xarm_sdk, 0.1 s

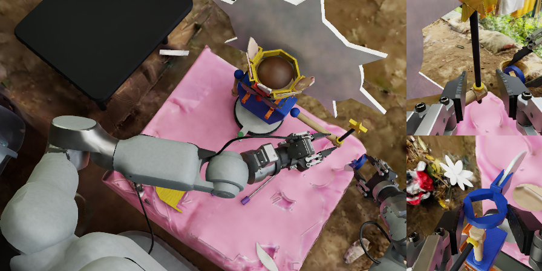R 591 -183 175, 45 51 -73, -84 -2 -54, 46. L 555 -81 256, 81 -47 -34, -50 -87 0, 31. Camera 158 -1 1275, 20 16 -97, 64 -77 0
right.set_servo_cartesian([591.4, -183.0, 175.3, -143.5, 25.1, -71.4])
right.set_gripper_position(389)
left.set_servo_cartesian([554.7, -80.8, 255.8, 179.8, -70.1, -29.8])
left.set_gripper_position(263)

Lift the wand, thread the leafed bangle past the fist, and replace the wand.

right.set_servo_cartesian([591.4, -183.1, 175.3, -143.6, 25.1, -71.4])
right.set_gripper_position(0)
left.set_servo_cartesian([556.5, -80.8, 255.3, 179.7, -70.0, -29.5])
left.set_gripper_position(258)
